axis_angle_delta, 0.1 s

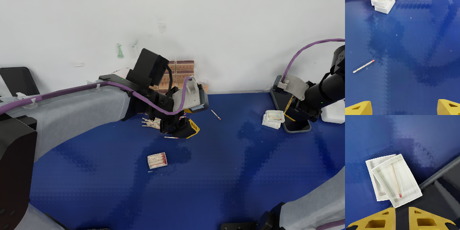R 316 -360 64, 14 20 -97, 84 -54 1, 7. L 278 -79 102, -5 -80 -60, -100 1 6, 48. Camera 30 -2 604, 46 -4 -89, -4 -100 2

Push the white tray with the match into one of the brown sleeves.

right position: 0.2 -0.7 1.5; rotation: 0.24 -0.59 -0.77 8.2; gripper: 1.2
left position: 2.1 -3.3 0.2; rotation: -0.32 -0.82 0.48 2.5; gripper: 4.8
